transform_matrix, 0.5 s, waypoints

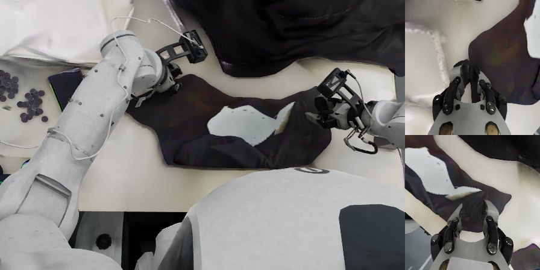R 319 -312 82, 31 39 -87, 68 -73 -8, 40. L 396 41 23, 17 -53 -83, -90 -43 9, 10. Camera 110 203 858, 17 -26 -95, -3 -96 26
right matrix: 0.668 0.676 0.311 0.319 0.560 -0.732 0.388 -0.312 0.490 -0.085 -0.868 0.082; gripper: 0.040
left matrix: 0.406 -0.899 0.166 0.396 -0.732 -0.429 -0.529 0.041 0.547 0.093 -0.832 0.023; gripper: 0.010

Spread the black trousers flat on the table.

right matrix: 0.513 0.833 0.205 0.291 0.697 -0.544 0.468 -0.243 0.501 -0.097 -0.860 0.089; gripper: 0.045
left matrix: 0.406 -0.899 0.166 0.396 -0.732 -0.429 -0.529 0.041 0.546 0.094 -0.832 0.023; gripper: 0.000
